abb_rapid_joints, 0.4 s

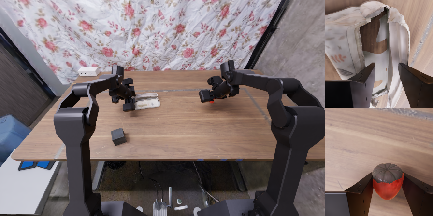R joints -1 123 97 -35 -7 -13, 527 -237 66, 48 12 -87, 24 -97 0, 33. L joints 0 133 106 -33 15 -96, 562 203 44, 48 -27 -83, 87 10 47, 31. Camera 4 35 545, 69 0 -73, -1 -100 -1
T_ROB_R: MoveAbsJ [-0.9,123.5,96.9,-34.7,-7.1,-13.0], vmax, fine, tool0;
T_ROB_R: g_MoveTo 33.2;
T_ROB_L: MoveAbsJ [-0.1,133.0,105.9,-33.0,15.3,-95.6], vmax, fine, tool0;
T_ROB_L: g_MoveTo 30.9;

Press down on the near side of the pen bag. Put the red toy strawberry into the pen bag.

T_ROB_R: MoveAbsJ [0.0,123.3,98.1,-35.9,-6.7,-12.2], vmax, fine, tool0;
T_ROB_R: g_MoveTo 27.3;
T_ROB_L: MoveAbsJ [-0.1,133.2,105.9,-33.2,15.1,-95.9], vmax, fine, tool0;
T_ROB_L: g_MoveTo 31.0;
